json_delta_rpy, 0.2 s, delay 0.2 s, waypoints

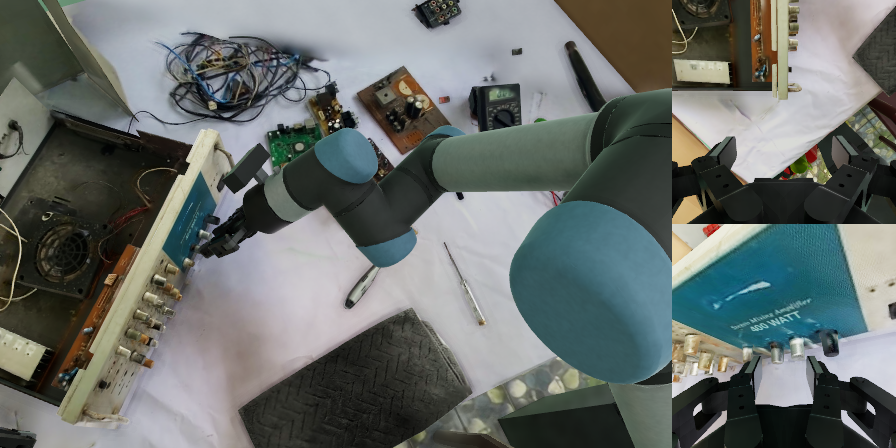R 534 147 55, 14 74 -66, 63 -58 -52, 40. L 330 390 315, -1 3 -100, -67 -74 -1, 85. Camera 186 91 853, 35 -15 -93, -40 -92 0

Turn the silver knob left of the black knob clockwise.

{"right": {"position": {"x": 2.6, "y": 3.7, "z": -0.7}, "rotation": {"roll": 0.6, "pitch": 0.8, "yaw": -0.1}}}
